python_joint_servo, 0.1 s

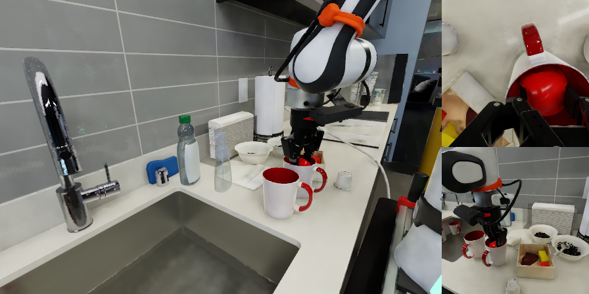R joints -14 -18 -3 -170 -3 152 6, 308 -97 259, 1 -1 -100, 34 94 -1, 45. Camera 94 462 519, 64 -69 -33, -74 -67 -4
arm.servo_j([-0.244, -0.309, -0.054, -2.962, -0.059, 2.658, 0.098])
arm.gripper.move(0.045)

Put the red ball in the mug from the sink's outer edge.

arm.servo_j([-0.220, -0.282, -0.075, -2.946, -0.051, 2.664, 0.091])
arm.gripper.move(0.005)
